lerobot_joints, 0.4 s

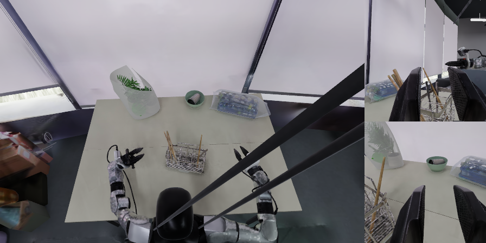R joints 17 -80 -28 -4 83 6 28, 325 -296 243, 93 35 -9, 35 -94 -2, 28. L joints -44 41 -3 44 -67 -2 -91, 334 162 238, 23 -85 48, -97 -24 4, 28. Camera -89 -15 1108, 56 -2 -83, -4 -100 0
{"right_j1.pos": 17.3, "right_j2.pos": -80.1, "right_j3.pos": -28.2, "right_j4.pos": -3.6, "right_j5.pos": 82.7, "right_j6.pos": 6.0, "right_j7.pos": 27.7, "right_grip.pos": 34, "left_j1.pos": -44.4, "left_j2.pos": 41.5, "left_j3.pos": -2.7, "left_j4.pos": 43.5, "left_j5.pos": -67.3, "left_j6.pos": -1.6, "left_j7.pos": -90.5, "left_grip.pos": 34}

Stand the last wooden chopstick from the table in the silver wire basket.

{"right_j1.pos": 17.3, "right_j2.pos": -80.1, "right_j3.pos": -28.2, "right_j4.pos": -3.6, "right_j5.pos": 82.7, "right_j6.pos": 6.0, "right_j7.pos": 27.7, "right_grip.pos": 34, "left_j1.pos": -44.2, "left_j2.pos": 42.3, "left_j3.pos": -2.2, "left_j4.pos": 43.9, "left_j5.pos": -67.8, "left_j6.pos": -1.2, "left_j7.pos": -90.9, "left_grip.pos": 34}
